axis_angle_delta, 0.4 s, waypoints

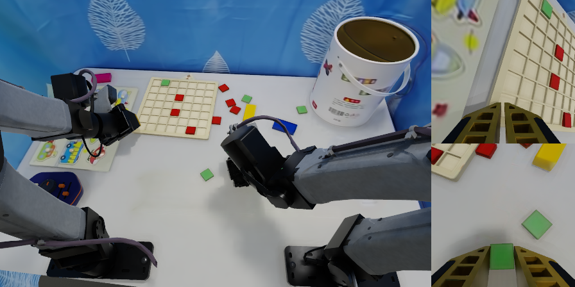R 224 -53 13, 63 21 -75, 32 -95 0, 23. L 328 232 20, 58 -33 -74, 20 -83 52, 2. Camera -79 -21 555, 55 5 -84, 4 -100 -4

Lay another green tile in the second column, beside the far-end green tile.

right position: 0.5 0.7 3.8; rotation: 0.77 -0.64 0.00 8.1; gripper: 1.7
left position: -0.2 0.1 -0.4; rotation: 0.32 0.93 0.20 1.0
